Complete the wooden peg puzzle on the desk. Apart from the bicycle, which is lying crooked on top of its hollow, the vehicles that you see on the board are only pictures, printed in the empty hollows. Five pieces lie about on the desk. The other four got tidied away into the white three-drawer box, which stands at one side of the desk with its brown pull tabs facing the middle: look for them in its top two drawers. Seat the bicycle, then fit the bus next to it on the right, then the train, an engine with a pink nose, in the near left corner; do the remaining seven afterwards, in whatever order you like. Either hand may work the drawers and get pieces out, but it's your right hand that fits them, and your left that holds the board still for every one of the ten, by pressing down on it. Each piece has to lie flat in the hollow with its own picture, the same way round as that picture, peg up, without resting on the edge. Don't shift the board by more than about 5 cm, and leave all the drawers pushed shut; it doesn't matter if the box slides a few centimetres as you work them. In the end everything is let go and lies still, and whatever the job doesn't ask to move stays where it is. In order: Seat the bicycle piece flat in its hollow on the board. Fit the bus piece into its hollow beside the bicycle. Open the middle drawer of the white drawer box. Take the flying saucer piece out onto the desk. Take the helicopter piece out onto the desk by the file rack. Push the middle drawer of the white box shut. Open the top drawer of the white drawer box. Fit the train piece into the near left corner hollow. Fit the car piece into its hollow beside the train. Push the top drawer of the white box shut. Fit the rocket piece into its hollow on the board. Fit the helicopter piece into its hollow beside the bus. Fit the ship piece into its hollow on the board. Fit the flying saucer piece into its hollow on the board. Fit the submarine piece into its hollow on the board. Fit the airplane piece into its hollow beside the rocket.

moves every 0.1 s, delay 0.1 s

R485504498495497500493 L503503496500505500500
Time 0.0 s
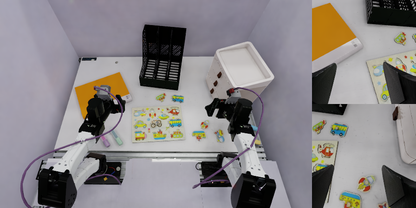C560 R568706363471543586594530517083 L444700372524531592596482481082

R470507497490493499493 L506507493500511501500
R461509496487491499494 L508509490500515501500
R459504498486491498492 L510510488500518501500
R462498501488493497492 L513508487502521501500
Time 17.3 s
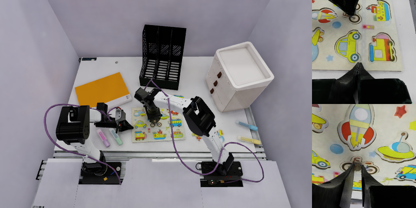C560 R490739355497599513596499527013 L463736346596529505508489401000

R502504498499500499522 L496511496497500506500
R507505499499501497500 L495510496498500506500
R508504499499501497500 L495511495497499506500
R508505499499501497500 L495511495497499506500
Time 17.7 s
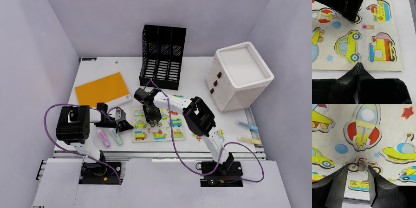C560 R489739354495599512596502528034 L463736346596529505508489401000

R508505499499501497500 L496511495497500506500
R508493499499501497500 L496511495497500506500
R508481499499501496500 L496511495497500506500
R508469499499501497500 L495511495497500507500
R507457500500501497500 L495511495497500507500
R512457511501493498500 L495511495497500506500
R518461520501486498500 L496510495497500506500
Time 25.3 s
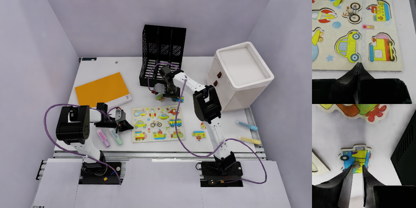C560 R526739396501599515508485599014 L463736346596529505508489401000

R500503499499500500489 L496511495497500506500
R500503499499500500489 L496511495497500506500
R501503499499500499489 L496511495497500506500
R501491499 L495511496497499507500
R501478499 L495511495497499507500
R500467499 L495511495497500506500
R500456500 L496510496497500506500
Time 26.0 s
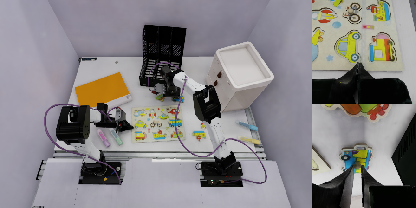C560 R526738395502599513508487599012 L463736346596529505508489401000

R498458487501498501490 L496510495497500506500
R497463471500496500490 L496510495497500506500
R495464457499495500490 L495511496497499506500
R493461465502495501490 L495511496497499506500
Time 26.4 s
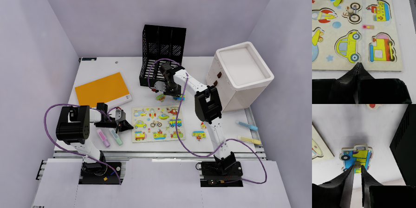C560 R527732393503599511507489599012 L463736346596529505508489401000

R487464464504494503490 L496511495497499506500
R487473461504494503490 L496511495497500506500
R489482456503494502490 L496511495497500506500
R486484457504494503490 L495511496497500506500
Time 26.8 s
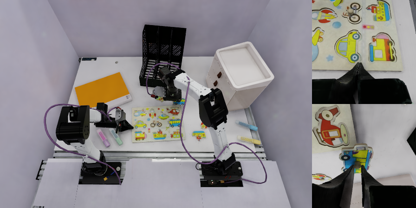C560 R526727380503600509500491600012 L463736346596529505508489401000

R483485459506494504490 L495511496497499507500
R484485461506495505490 L495511495497500507500
R484488461506496505490 L496511495497500506500
R484491463506496505490 L496510496497500506500
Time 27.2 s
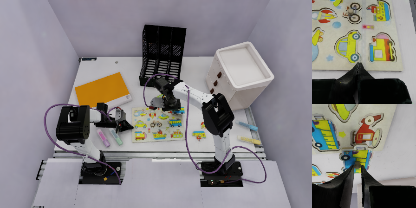C560 R523727366503600509491492599012 L463736346596529505508489401000

R486493465506497505490 L496510495497500506500
R488492476505499505490 L496511495497499506500
R490497487505501505490 L495510496497499506500
R492501495505502505490 L495511496497499506500
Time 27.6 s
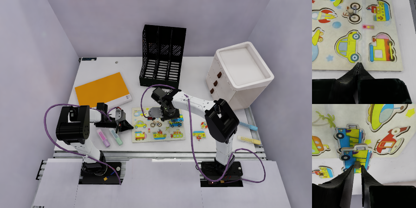C560 R521729355502600509485491599012 L463736346596529505508489401000

R494506496505502504490 L495511496497500506500
R493505495505501504490 L496511495497500506500
R491502497505501505490 L496511495497500506500
R491500498505501505490 L496511495497500506500
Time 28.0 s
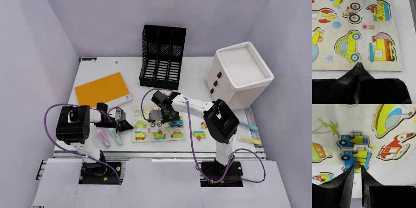C560 R521733354502600510485491598012 L463736346596529505508489401000

R492498499504501504490 L495511495497499506500
R493498499504501504490 L495511496497499507500
R493499499504501503490 L496511495497500507500
R494501498503501503490 L496511495497500506500
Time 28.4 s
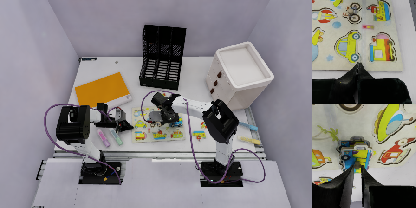C560 R520736354500599511485489598012 L463736346596529505508489401000

R494499498503501503490 L496510496497500506500
R494497498503501503490 L495510496497499506500
R495496498502501502490 L495510496497499506500
R495495498502501502490 L495511496497499506500
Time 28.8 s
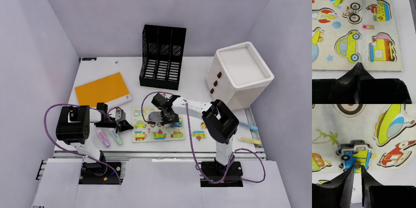C560 R520737354500599512485488598012 L463736346596529505508489401000

R495494498502501502490 L496511495497500506500
R495494498502501502490 L496511495497500506500
R496494498 L496511495497500506500
R497494499 L495511495497499506500
R499495501 L495511496497499507500
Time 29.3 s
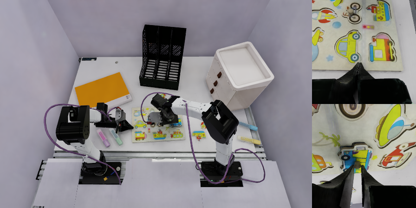C560 R519737353499599512486488598012 L463736346596529505508489401000

R500495501 L496511495497500507500
R500496501 L496511495497500506500
R500498501 L495510496497499506500
L495510496497499506500
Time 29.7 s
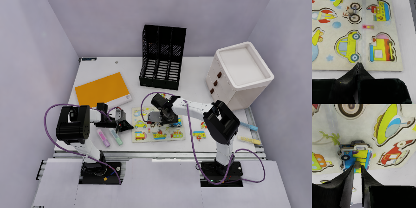C560 R519736353498599514487486598012 L463736346596529505508489401000

L496510495497499506500
L496510495497500506500
R502506499499500498490 L496511495497500506500
R502509498498500497490 L495511496497500506500
R503512498497500497490 L495511496497499506500
R504515497496500496490 L495511495497499506500
R504518496496500495490 L496511495497500506500
R504519496495500495490 L496511495497500506500
R504518496496500495490 L496511495497500507500
R504515496496500496490 L495511495497500507500
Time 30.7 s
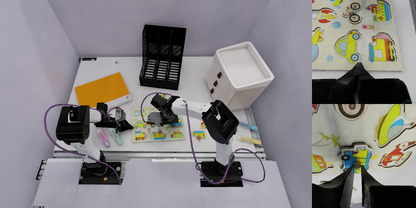C560 R519737353500599513486487598012 L463736346596529505508489401000

R502510497497500497490 L495511496497499506500
R502508498498500498490 L495510496497499506500
R502508498498500498490 L496510496497500506500
R502508498498500498490 L496511495497500506500
R502508498498500498490 L496511495497500506500
R502508498498500498490 L495511495497499506500
R502508498498500498490 L495511495497499506500
R502508498 L496511495497500506500
R501506498 L496511495497500506500
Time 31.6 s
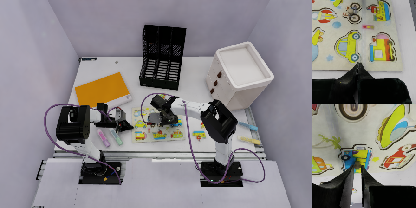C560 R520738353501599512486488598012 L463736346596529505508489401000

R501505498 L496511495497500506500
R501505498 L495511495497499507500
R501505498498500499524 L495511496497499507500
R501505499498500499524 L495511496497499506500
R501504499499500499522 L496510496497500506500
R501501497 L496510495497500506500
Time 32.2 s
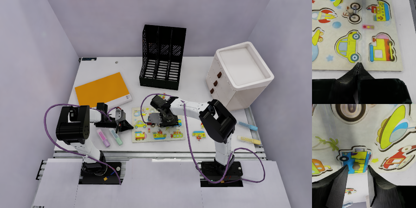C560 R520739353502599513486488598033 L463736346596529505508489401000

R501502496 L496510495497500506500
R501502496 L495510496497499506500
R501502496 L495511496497499506500
R501502496 L496511495497500506500
R501501496 L496511495497500506500
R501502496 L496511495497500506500
R501502496 L495511495497499507500
R501501496 L495511495497499507500
R501501496 L495511495497500506500
R501502496 L496510496497500506500
R501502496 L496510495497500506500
R501488496 L496510495497500506500
R501474496 L495511496497499506500
R509458504499500499500 L495511496497499506500
R514442514 L496511495497499506500
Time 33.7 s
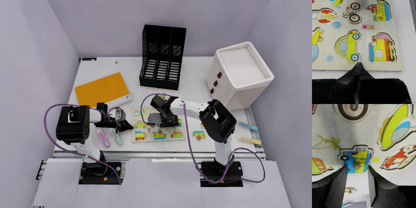C560 R521739352504599510486491599034 L463736346596529505508489401000

R520440530505499500500 L496511495497500506500
R527444539508498500500 L496511495497500506500
R532452540508497499500 L495511496497500506500
R534457539508496498506 L495511495497499507500
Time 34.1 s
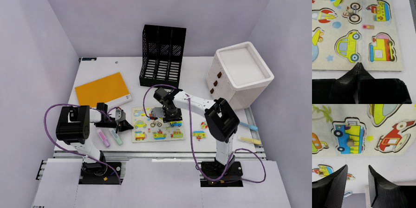C560 R526730357506600507488494599035 L463736346596529505508489401000

R532457542509495498506 L495511495497500507500
R531456543511494498500 L496511495497500506500
R532455544511494497500 L496510495497500506500
R533455544511494496500 L496510495497499506500
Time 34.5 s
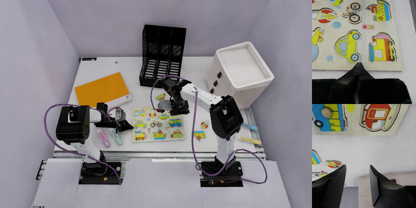C560 R536725365508599507487494599040 L463736346596529505508489401000

R534455543511494496500 L495511496497499506500
R535457543510494495505 L495511496497499506500
R536460542509494494505 L495511496497500506500
R536462541509494494500 L496511495497500506500
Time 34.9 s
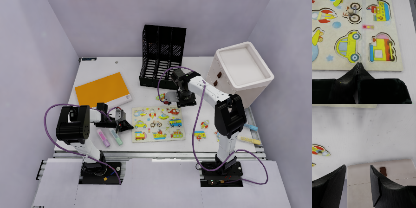C560 R545718375509599512485490598043 L463736346596529505508489401000

R537465541508495493500 L496511495497500506500
R537466538507495493500 L496511495497500506500
R534466536507495493500 L495511495497499507500
R529469529507495494500 L495511495497499507500
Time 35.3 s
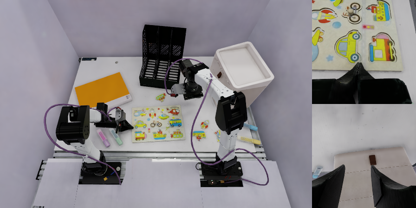C560 R554712386511598515483487598044 L463736346596529505508489401000

R525472524507495494505 L495511496497499506500
R522475521506496494505 L496510496497500506500
R520476521506497495500 L496510495497500506500
R519477521507497495500 L496510495497500506500
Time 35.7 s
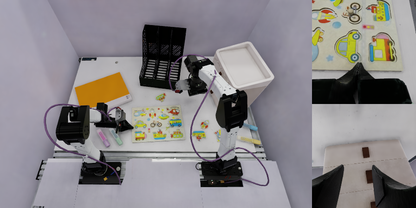C560 R559710391513598516481486597048 L463736346596529505508489401000

R518477518507498495500 L495510496497499506500
R517477517507498495500 L495510496497499506500
R516477518507498496500 L496511495497500506500
R516477518507498496500 L496511495497500506500
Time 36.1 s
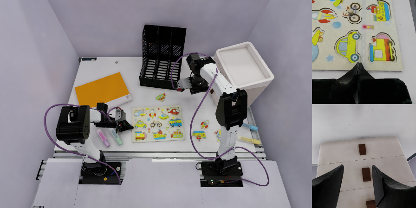C560 R561710393514598517479486597048 L463736346596529505508489401000

R517477516507498496500 L496511495497500506500
R514477514506499496500 L495511496497499506500
R512477512506499496500 L495511496497499507500
R510478511506499496500 L495511495497499507500
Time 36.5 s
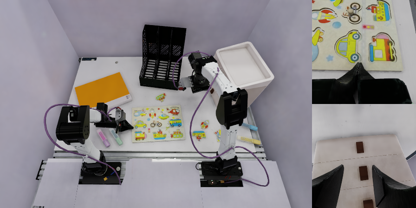C560 R563709395514597517479486597048 L463736346596529505508489401000

R510479509506499496500 L496511495497500506500
R510479508506499496500 L496510496497500506500
R510479509506499496500 L496510496497500506500
R509481508506499497500 L495510495497499506500
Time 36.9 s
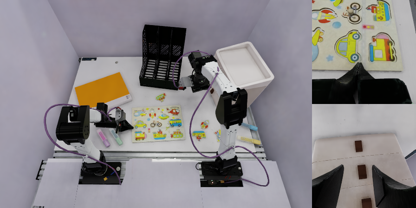C560 R564708396515597518478486596048 L463736346596529505508489401000

R507485506505500498500 L495510496497499506500
R504490502503500499500 L495510496497499506500
R501492501 L496511495497500506500
R499492500 L496511495497500506500
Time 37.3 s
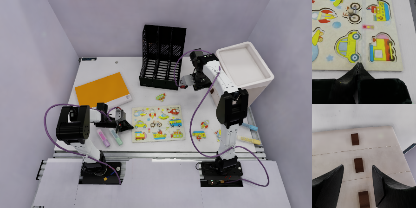C560 R566706398518596520477484596048 L463736346596529505508489401000

R498493500 L496511495497500506500
R498493500 L495511495497499506500
R498494500 L495511496497499507500
R498496500 L495511495497500507500
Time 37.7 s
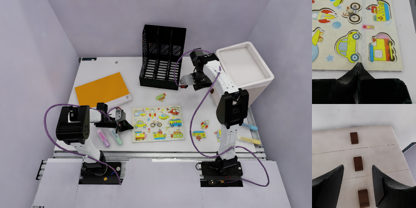C560 R566705398518596522477483596048 L463736346596529505508489401000

L496511495497500506500
L496510496497500506500
R499502500 L496510495497499506500
R499502500 L496511496497499506500
R499502500 L495511496497499506500
R499502500 L495511496497500506500
R499502500 L495511496497500506500
R499502500 L496511495497500506500
R499502500 L496511495497500506500
R499502500 L496511495497500507500
R508513503500500500496 L495511495497499507500
R517524507 L495511496497499506500
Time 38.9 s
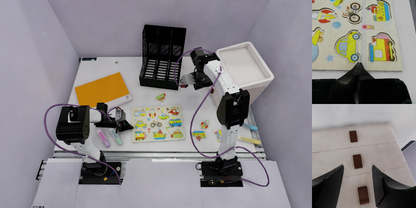C560 R566704398518596523477481596048 L463736346596529505508489401000

R518525507 L495510496497499506500
R524528508499500500495 L496510495497500506500
R525527512 L496510495497500506500
R525526511 L496511495497500506500
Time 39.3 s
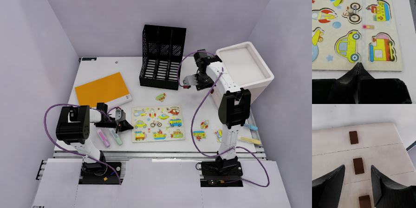C560 R571709400518596523479481596043 L463736346596529505508489401000

R526524508 L495510496497499506500
R518518505 L495511496497499506500
R509516503 L496511495497500506500
R502515500498498499500 L496511495497500506500
